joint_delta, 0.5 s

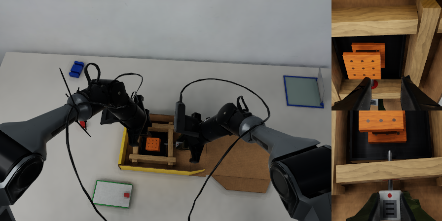R joints 22 112 -60 48 39 -105, 309 -59 30, 1 51 -86, 100 -2 0, 17. L joints -27 112 -77 -25 50 -104, 329 43 75, 1 -35 -93, 100 0 1, 26. Camera 14 -31 821, 45 3 -89, 6 -100 0

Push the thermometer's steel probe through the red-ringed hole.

R500500500500500500486 L529548423509549519501
